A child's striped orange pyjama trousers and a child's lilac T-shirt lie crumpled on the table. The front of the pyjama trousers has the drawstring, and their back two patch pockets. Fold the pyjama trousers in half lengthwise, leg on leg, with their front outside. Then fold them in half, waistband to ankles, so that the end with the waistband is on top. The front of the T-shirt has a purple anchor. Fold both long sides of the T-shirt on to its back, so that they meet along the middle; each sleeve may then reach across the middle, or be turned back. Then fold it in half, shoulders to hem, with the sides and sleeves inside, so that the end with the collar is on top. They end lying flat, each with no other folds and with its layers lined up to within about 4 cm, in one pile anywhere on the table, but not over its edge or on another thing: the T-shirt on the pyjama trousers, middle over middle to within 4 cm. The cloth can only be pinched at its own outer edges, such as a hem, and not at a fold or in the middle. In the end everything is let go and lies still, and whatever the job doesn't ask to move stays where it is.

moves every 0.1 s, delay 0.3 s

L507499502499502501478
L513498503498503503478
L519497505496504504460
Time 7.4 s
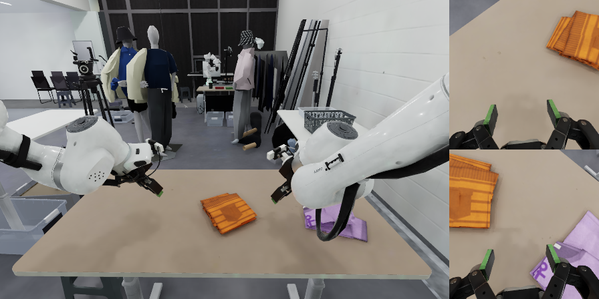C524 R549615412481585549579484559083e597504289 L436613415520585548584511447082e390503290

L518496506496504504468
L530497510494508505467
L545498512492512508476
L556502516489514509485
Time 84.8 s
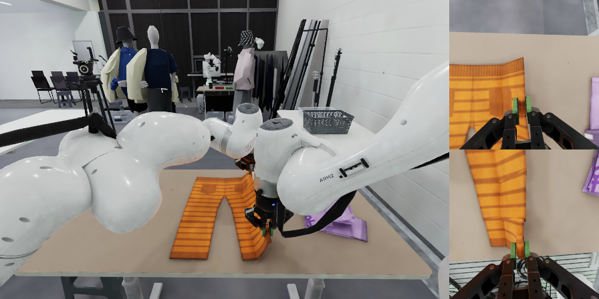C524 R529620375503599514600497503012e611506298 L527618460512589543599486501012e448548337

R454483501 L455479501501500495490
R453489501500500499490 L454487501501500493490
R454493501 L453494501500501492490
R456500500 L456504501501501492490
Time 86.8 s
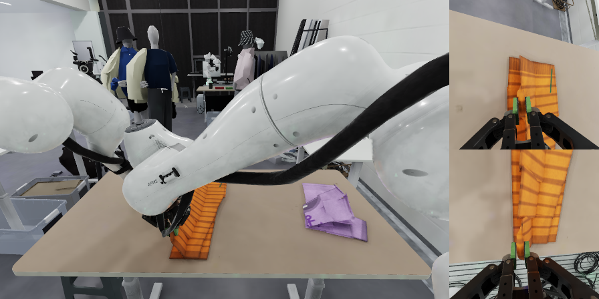C524 R461622376505599515600494503012e554518307 L464629461542579544588453501011e414521337

R500508497 L498502502
R501508498
R501508498
R501508498
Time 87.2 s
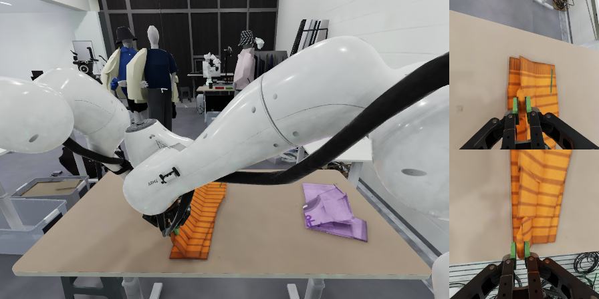C524 R461622376506599515600494503012e554518307 L464629461542579545588453501011e414521337

R500508497
R500508497
R500508498
R501508498
R501508498
R500508498
R500508498
R500508498499500499519 L499501501500500500519
R500507498499500499519 L499501501500500500519
R500507498499500500519 L500501501500500500518
R497501500500500501511 L501495502500500500510
R500496500 L502495501
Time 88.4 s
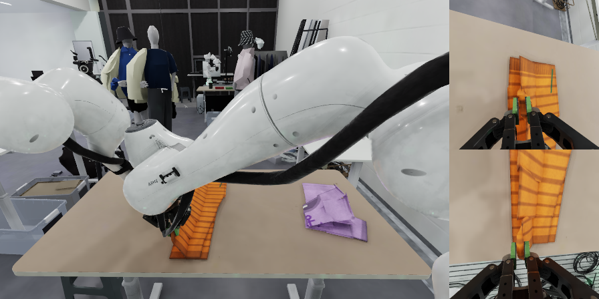C524 R462623376507599514600493503016e554518307 L464630461541580544589454501016e414521337

hold
hold
hold
hold
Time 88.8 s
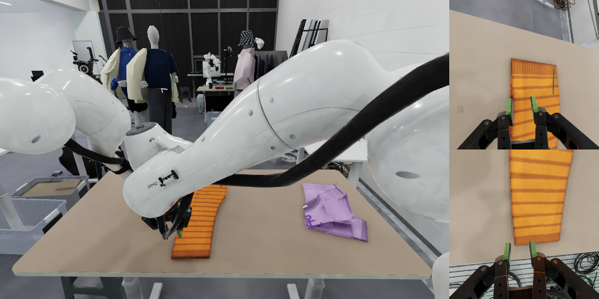C524 R462624375506599514600493503031e554518307 L464630461541580544589454501030e414522337

hold
hold
hold
R511486500500501500506 L496488496501504502506
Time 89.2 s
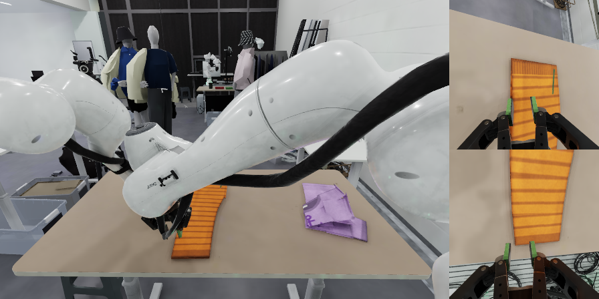C524 R462624375506599514600493503031e554518307 L464630461541580544589454501030e414522337

R521472499500502500506 L492477492502507504506
R546473503500505500505 L496480496503513507505
R562487506500506500500 L503493504504518510500
R570499509500506501500 L509502513505519511500
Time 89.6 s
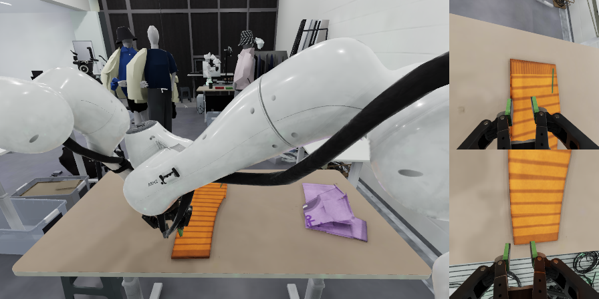C524 R464621376507599514600493502035e556517307 L463627461541580544590456497034e414521337

R565496508501506502500 L509499514506519511500
R565494507501507501500 L508496511505520510500
R565497508501507500500 L508497511504520510500
R564499508500506500500 L507498513504520510500
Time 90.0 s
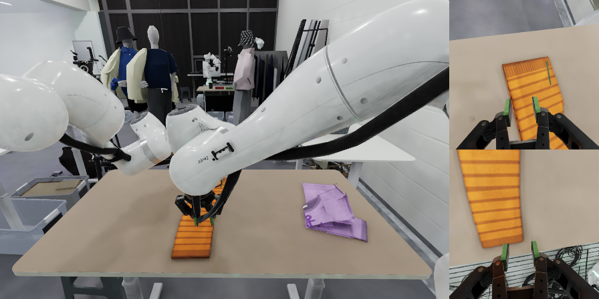C524 R485616379508599512600493494037e572509305 L464623462540583539591468474036e413520335

R564500507500506501500 L508499513505520509500
R564501507501506501500 L508499512505521508500
R565502507501506500500 L508500512504521508500
R564503507501506500500 L508500512504521508500
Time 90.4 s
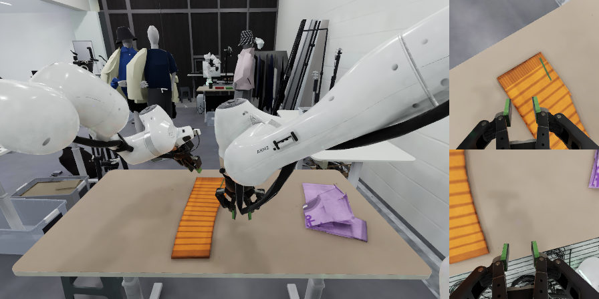C524 R516613383509599511598493483037e594505301 L468621466538586533581487442036e414523340

R564503508500506500500 L509499512504521508500
R565505508500505501500 L509500512504521507500
R564506507500505501500 L509501512504521507500
R562508507501506500500 L508502513504522506500
